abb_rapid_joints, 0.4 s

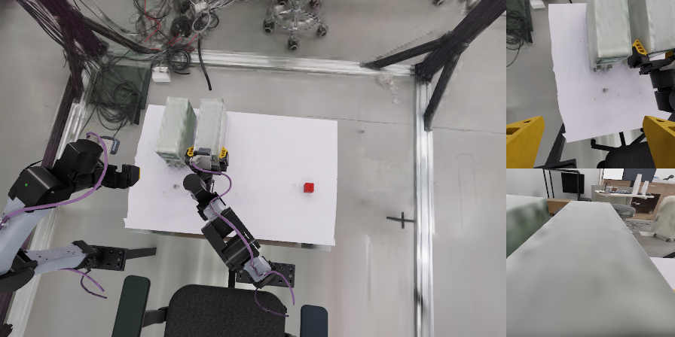R joints 44 114 47 54 43 6, 416 -68 109, 99 0 -16, 1 -100 5, 92. L joints -33 84 99 -78 -5 -26, 282 149 281, 43 -17 -89, -12 -98 13, 92. Camera 118 -255 1075, 24 2 -97, 9 -100 0
T_ROB_R: MoveAbsJ [43.8,114.0,46.9,54.2,43.0,5.8], vmax, fine, tool0;
T_ROB_R: g_MoveTo 92.1;
T_ROB_L: MoveAbsJ [-32.7,84.3,98.7,-77.5,-5.2,-26.1], vmax, fine, tool0;
T_ROB_L: g_MoveTo 92.3;

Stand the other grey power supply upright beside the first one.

T_ROB_R: MoveAbsJ [35.7,95.3,60.8,9.4,20.7,28.2], vmax, fine, tool0;
T_ROB_R: g_MoveTo 93.0;
T_ROB_L: g_MoveTo 93.0;
